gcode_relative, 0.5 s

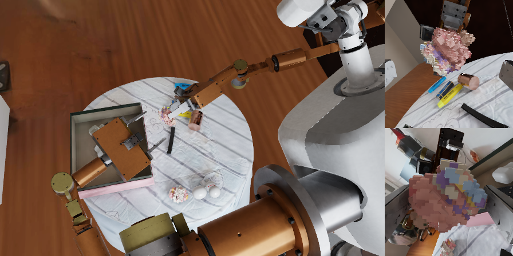R 421 94 169, 6 100 -7, 69 -10 -72, 56. L 418 157 164, 1 -100 0, -87 -1 -49, 84. Camera -84 460 1005, 42 -38 -83, -67 -74 0

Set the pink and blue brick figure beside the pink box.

T1 G91 G1 X0.0 Y0.0 Z0.0 A0.0 B0.0 C0.0 S15.6
T2 G91 G1 X1.3 Y-45.1 Z3.0 A0.0 B0.0 C0.0 S79.9
